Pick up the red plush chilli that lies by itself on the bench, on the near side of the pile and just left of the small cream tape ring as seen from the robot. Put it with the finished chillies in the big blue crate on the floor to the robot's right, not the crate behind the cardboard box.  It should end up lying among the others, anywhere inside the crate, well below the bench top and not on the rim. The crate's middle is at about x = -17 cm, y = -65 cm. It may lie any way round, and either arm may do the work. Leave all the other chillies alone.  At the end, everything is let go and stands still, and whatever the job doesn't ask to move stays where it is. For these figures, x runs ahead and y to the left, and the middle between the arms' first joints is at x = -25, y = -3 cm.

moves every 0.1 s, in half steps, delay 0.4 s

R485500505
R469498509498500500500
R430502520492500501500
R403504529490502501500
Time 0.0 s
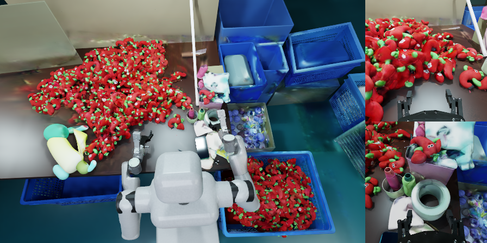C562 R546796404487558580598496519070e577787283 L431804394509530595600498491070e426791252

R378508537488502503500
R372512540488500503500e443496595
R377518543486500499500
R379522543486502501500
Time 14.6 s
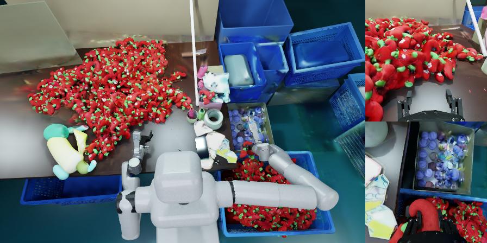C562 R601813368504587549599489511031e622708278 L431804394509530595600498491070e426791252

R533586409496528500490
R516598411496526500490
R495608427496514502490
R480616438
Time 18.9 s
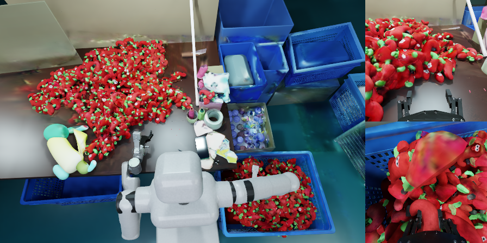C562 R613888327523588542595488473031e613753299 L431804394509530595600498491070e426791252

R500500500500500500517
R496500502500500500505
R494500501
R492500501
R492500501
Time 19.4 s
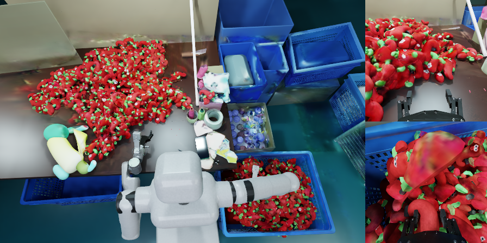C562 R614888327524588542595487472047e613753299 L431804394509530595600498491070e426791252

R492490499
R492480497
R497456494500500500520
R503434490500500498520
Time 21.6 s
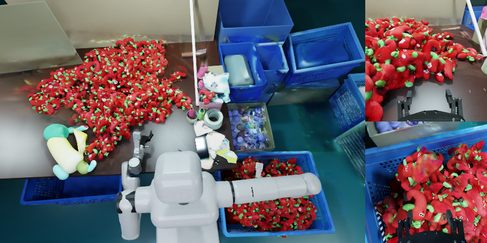C562 R611861324523588542595488473069e622728293 L431804394509530595600498491070e426791252

hold
hold
hold
hold
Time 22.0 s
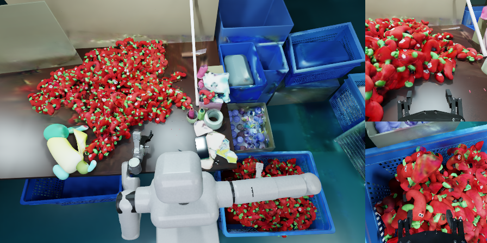C562 R611861324524588542595487473069e622728293 L431804394509530595600498491070e426791252

hold
hold
hold
hold
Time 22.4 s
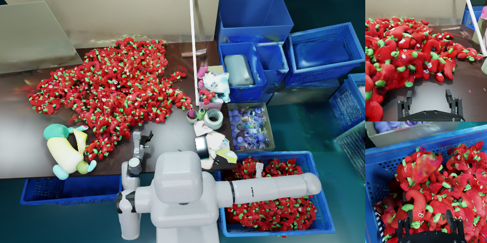C562 R611861324524588542595487473069e622728293 L431804394509530595600498491070e426791252

hold
hold
hold
hold
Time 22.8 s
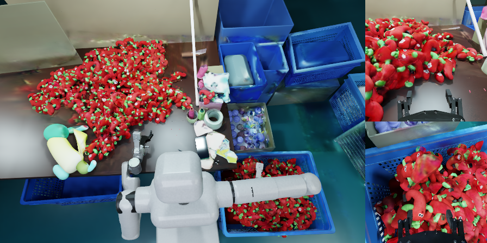C562 R611861324524588542595487473069e622728293 L431804394509530595600498491070e426791252

done
